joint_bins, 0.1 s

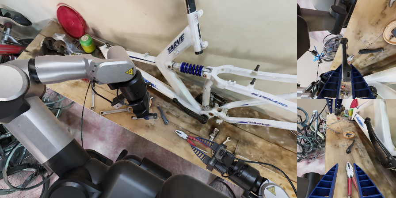R joints 0 -83 21 -132 48 -31 8, 259 -84 119, 19 90 -40, 98 -20 0, 36. L joints 64 129 76 -118 -40 -67 115, 259 154 184, -22 -44 -87, 82 40 -41, 18. Camera 148 96 809, 27 14 -95, 46 -89 0

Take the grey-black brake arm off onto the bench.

128 128 128 128 128 128 128 92 126 131 121 106 93 138 112 0
